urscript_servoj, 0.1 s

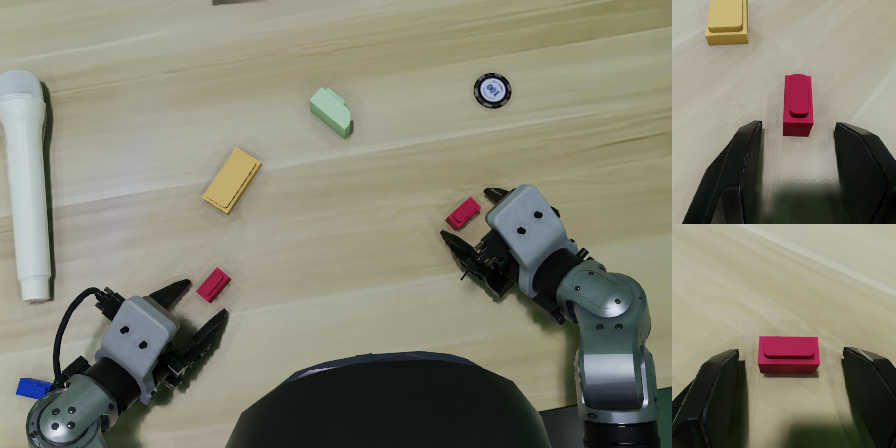R joints 0 -9 -6 -24 -14 32 51, 252 -129 17, 66 49 -57, 59 -81 0, 57. L joints 14 11 22 -21 8 11 -67, 193 150 14, 61 -62 -50, -71 -71 1, 42. Camera 112 24 707, 21 -2 -98, -10 -99 0
servoj([-0.0033, -0.1486, -0.1035, -0.4146, -0.2403, 0.5588, 0.8825]) # right
rq_move(76) # right
servoj([0.2381, 0.1850, 0.3914, -0.3742, 0.1345, 0.1941, -1.1679]) # left
rq_move(124) # left

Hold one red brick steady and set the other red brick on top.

servoj([-0.0082, -0.1414, -0.0992, -0.3896, -0.2381, 0.5417, 0.8752]) # right
rq_move(78) # right
servoj([0.2288, 0.1852, 0.3827, -0.3511, 0.1406, 0.1762, -1.1642]) # left
rq_move(128) # left
